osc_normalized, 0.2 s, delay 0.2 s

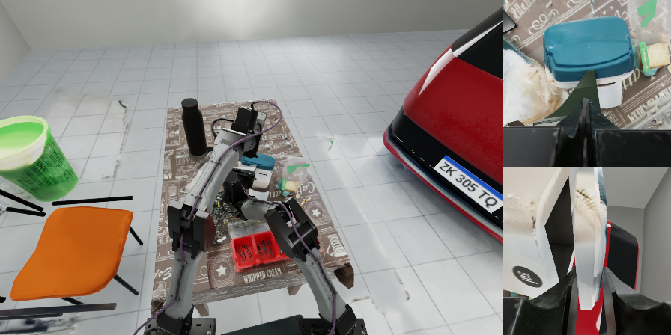R 553 12 132, 96 -24 -13, 13 -2 99, 22. L 529 22 257, 71 -28 -65, -37 -93 0, 0. Camera -92 46 867, 66 -3 -75, 0 -100 3

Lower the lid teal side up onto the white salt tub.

[0.000, 0.001, -0.019, 0.000, 0.000, 0.000, 1.00, 0.000, 0.000, 0.000, 0.000, 0.000, 0.000, 1.00]
